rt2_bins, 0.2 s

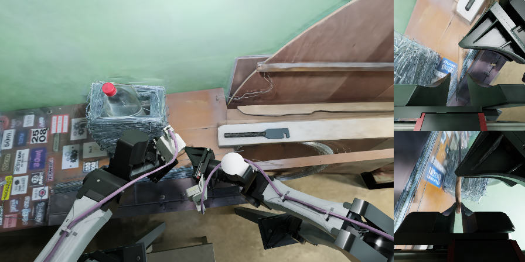R 293 2 141, 43 84 -32, 34 17 92, 14. L 277 77 153, 30 -57 -76, -89 -45 -1, 43. Camera 149 -2 814, 30 -5 -95, -18 -98 0

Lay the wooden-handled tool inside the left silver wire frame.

0 128 128 128 128 128 128 255 128 128 128 128 128 128 126
